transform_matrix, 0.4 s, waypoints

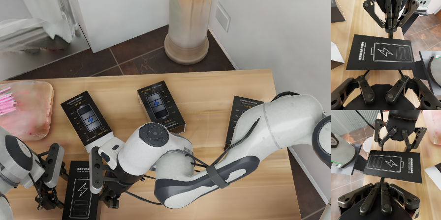R 291 165 92, -16 45 -88, 99 11 -13, 0. L 314 281 63, -22 -45 -87, -98 6 21, 87. Camera -31 -9 1274, 46 -1 -89, -2 -100 0
right matrix: -0.034 0.986 -0.164 0.291 0.888 0.106 0.447 0.165 0.458 -0.130 -0.879 0.092; gripper: 0.000
left matrix: 0.048 -0.975 -0.217 0.314 -0.891 0.056 -0.450 0.281 0.451 0.215 -0.867 0.063; gripper: 0.087

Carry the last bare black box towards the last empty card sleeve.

right matrix: 0.167 0.983 -0.077 0.336 0.880 -0.113 0.462 0.127 0.445 -0.145 -0.884 0.090
left matrix: 0.210 -0.972 -0.102 0.322 -0.871 -0.139 -0.471 0.217 0.444 0.188 -0.876 0.074; gripper: 0.088
